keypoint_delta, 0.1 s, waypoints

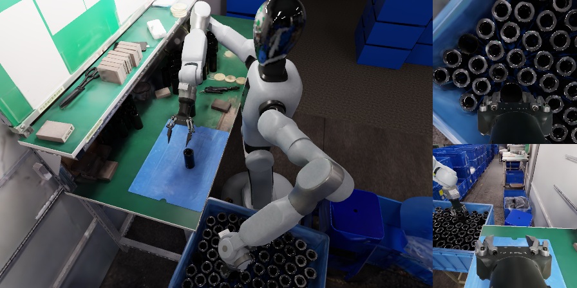R -163 862 718, -20 57 -80, -97 0 24, 75. L 63 1145 285, 0 100 0, 90 0 43, 52. Camera 1093, 0 77 64, 100 0 0

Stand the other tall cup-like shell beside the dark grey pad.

R502499499501500498493501503 L500492500481500491519500509
